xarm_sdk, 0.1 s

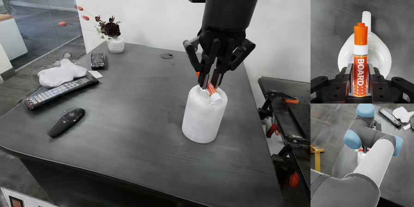R 452 118 156, -1 0 -100, -94 -34 1, 17. Camera 503 454 347, 14 -76 -63, -98 -21 4
arm.set_servo_cartesian([452.1, 118.1, 156.1, 179.6, 0.0, -70.1])
arm.set_gripper_position(172)

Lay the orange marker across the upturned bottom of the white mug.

arm.set_servo_cartesian([445.9, 116.2, 151.2, 180.1, -0.2, -70.4])
arm.set_gripper_position(0)
